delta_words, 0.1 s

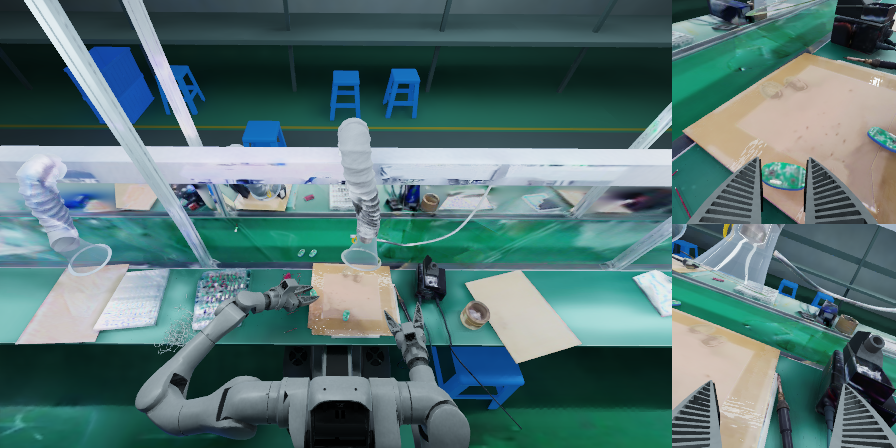R 262 1093 471, -2 38 92, 95 -28 13, 119. L -95 1161 573, 66 61 43, 55 0 -84, 44. Camera 1214, 0 77 64, 100 0 0

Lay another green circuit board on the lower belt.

L left 16 up 2 away 22 tipaway 1 ccw 2 close 44
